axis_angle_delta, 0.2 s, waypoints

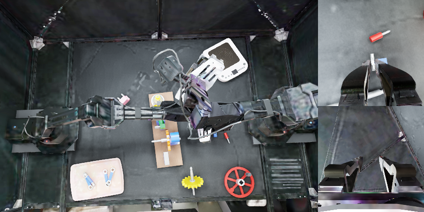R 118 -98 429, 84 -12 -53, -40 54 -75, 29. L -28 -219 41, -20 -62 -76, -98 10 18, 4. Camera -158 24 1053, 23 -1 -97, -4 -100 0

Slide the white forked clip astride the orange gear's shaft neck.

right position: -2.3 0.2 -1.4; rotation: -0.40 0.42 0.81 11.7; gripper: 3.0
left position: 0.4 0.7 1.4; rotation: 0.35 0.84 0.41 10.7; gripper: 0.0
